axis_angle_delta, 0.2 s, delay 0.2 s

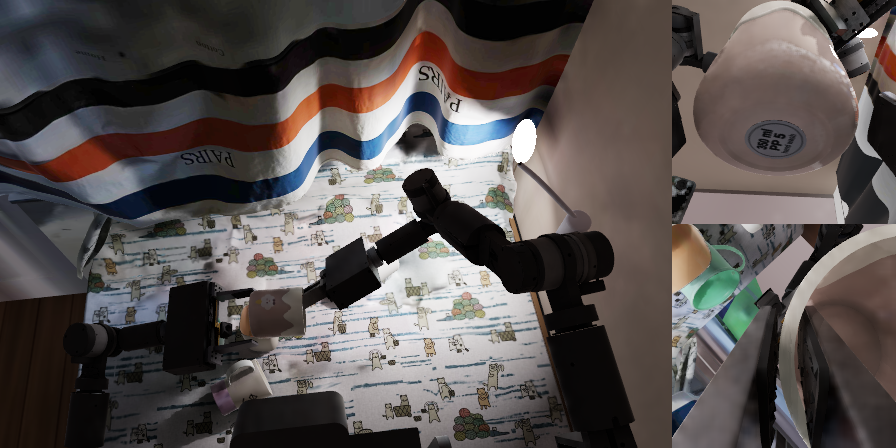R 365 6 230, -29 89 -35, -73 4 68, 8. L 343 90 242, -7 -94 34, 100 -6 3, 86. Camera -46 -44 1233, 49 -3 -87, -11 -99 -2

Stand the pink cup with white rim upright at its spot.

right position: 0.0 -0.9 0.4; rotation: -0.90 -0.31 0.29 0.4; gripper: 0.0
left position: 0.0 0.9 -0.2; rotation: 0.26 0.94 0.21 0.3
